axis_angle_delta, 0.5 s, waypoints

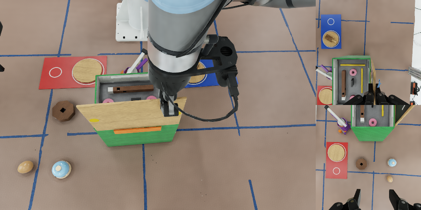R 566 -353 369, 0 0 -100, 100 3 0, 65. L 649 49 392, 0 0 -100, 100 3 0, 6. Camera 844 2 810, -41 7 -91, 6 100 4

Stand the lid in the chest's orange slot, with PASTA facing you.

right position: 0.0 0.0 0.0; gripper: 6.6
left position: 0.0 0.0 -2.3; gripper: 0.0
